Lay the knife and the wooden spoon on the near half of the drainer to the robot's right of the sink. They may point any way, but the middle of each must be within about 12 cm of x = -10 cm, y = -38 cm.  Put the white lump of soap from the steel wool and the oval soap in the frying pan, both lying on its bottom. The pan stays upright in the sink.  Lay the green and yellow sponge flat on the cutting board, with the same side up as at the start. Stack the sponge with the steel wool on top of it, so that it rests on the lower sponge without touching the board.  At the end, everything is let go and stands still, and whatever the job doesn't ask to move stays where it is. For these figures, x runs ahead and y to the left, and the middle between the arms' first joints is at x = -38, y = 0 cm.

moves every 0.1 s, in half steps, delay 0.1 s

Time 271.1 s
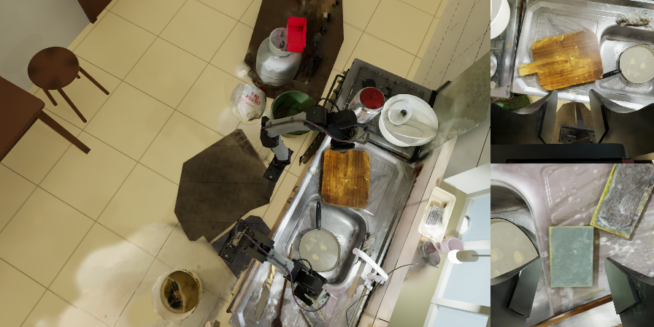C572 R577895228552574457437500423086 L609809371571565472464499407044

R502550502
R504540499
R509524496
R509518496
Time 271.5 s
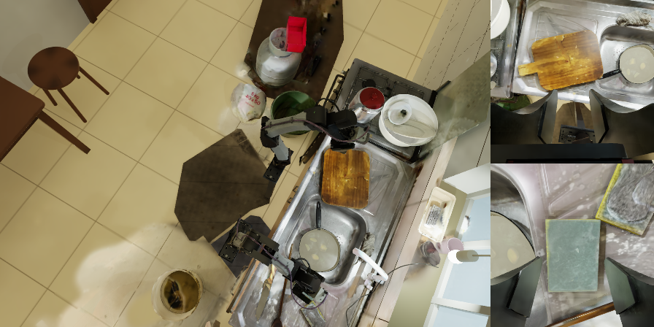C572 R576903230551575458437499422086 L609809371571565472464499407044

R507516495
R505520497
R503516497
R503516497
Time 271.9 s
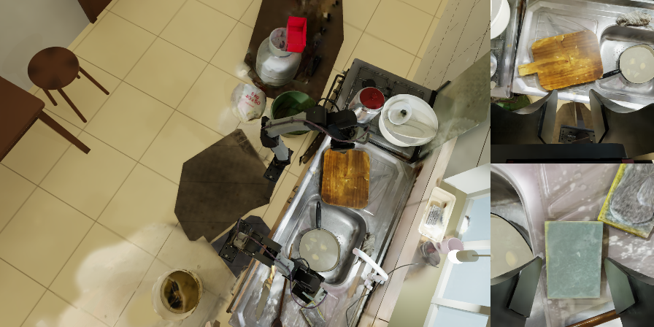C572 R577905229552574457437499422086 L609809371571565472464499407044

R502516498
R500520498
R500516500
R500510498
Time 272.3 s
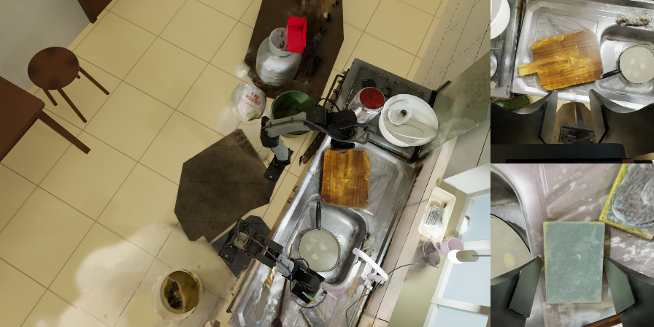C572 R577907229552574457437499422086 L609809371571565472464499407044

R500504498
R500504498
R500506500
R500506500
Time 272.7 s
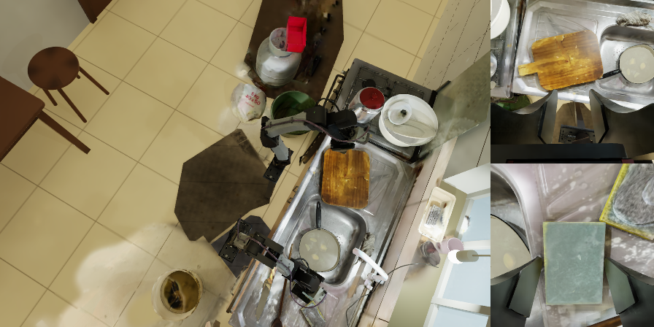C572 R577907229552574457437499422086 L609809371571565472464499407044

R498506500
R498504500
R500502500500498500460
R500500500500498500460
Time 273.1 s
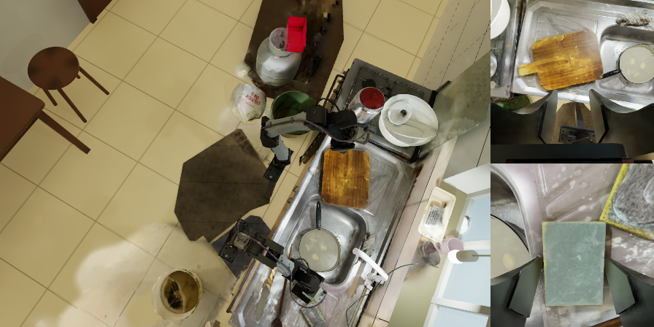C572 R577908229552574457437500423079 L609809371571565472464499407044

R500502500500498500460
R500500500500498502460
R500500500500498502460
R500500500500498502460
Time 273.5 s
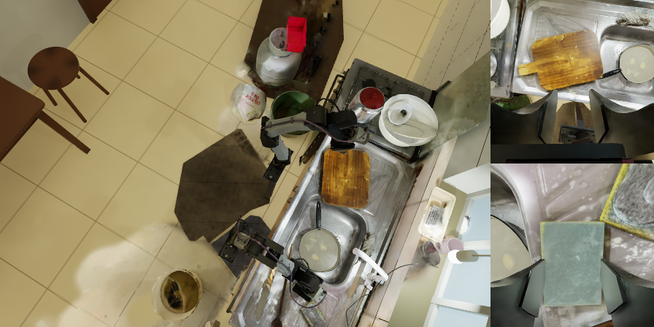C572 R577908229552574457437500423069 L609809371571565472464499407044

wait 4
R500490500
R500480500
R500456500
R500432500
